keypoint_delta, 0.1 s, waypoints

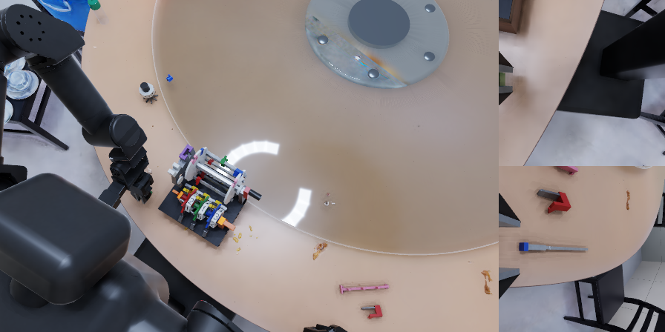R 260 964 -211, 85 52 -5, -6 0 -100, 43. L -337 948 199, -10 95 -29, -92 3 39, 14. Camera 1010, 0 95 30, 100 0 0

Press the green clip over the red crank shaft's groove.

R500500500500501506499500497 L498486536537487451513484468
